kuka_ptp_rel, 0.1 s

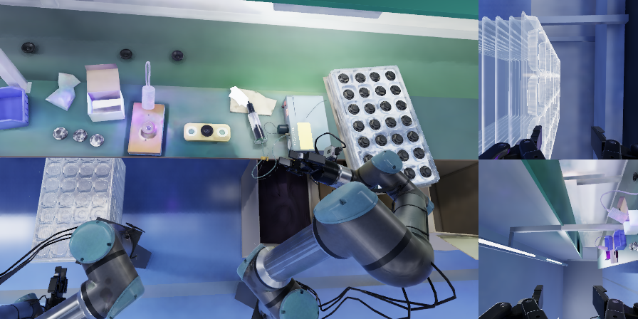R joints 60 -69 109 -18 -38 74, 400 -137 293, -10 97 23, -5 22 -97, 60. L joints 230 7 88 -104 -149 -98, -147 550 -382, 94 34 -8, 7 3 100, 60. Camera -2 20 1180, 36 -3 -93, 30 -94 14

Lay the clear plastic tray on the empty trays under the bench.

R: GRIP(59.9)
L: PTP_REL {A1 0.32, A2 -1.20, A3 1.13, A4 -0.76, A5 0.33, A6 -0.67}
L: GRIP(60.0)
